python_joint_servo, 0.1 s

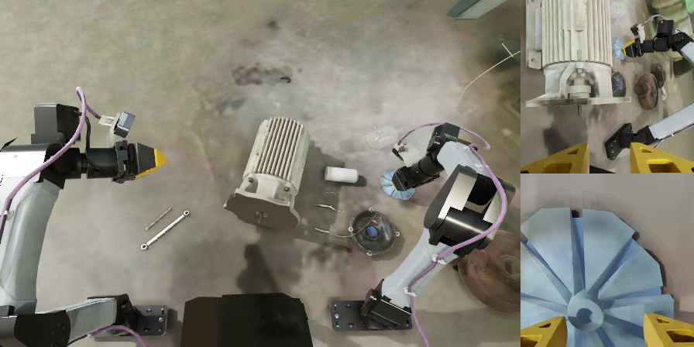R joints -27 120 85 -49 -5 -47, 372 -482 29, 13 4 -99, 34 -94 0, 39. L joints 3 79 83 -67 58 -12, 288 181 326, 28 -84 -47, -18 -52 83, 19. Camera -26 -16 886, 45 -2 -89, -2 -100 1
right.servo_j([-0.466, 2.100, 1.482, -0.858, -0.094, -0.817])
right.gripper.move(0.039)
left.servo_j([0.044, 1.376, 1.451, -1.165, 1.014, -0.212])
left.gripper.move(0.019)

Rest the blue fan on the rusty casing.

right.servo_j([-0.452, 2.106, 1.453, -0.843, -0.097, -0.817])
right.gripper.move(0.040)
left.servo_j([0.036, 1.361, 1.489, -1.163, 1.070, -0.216])
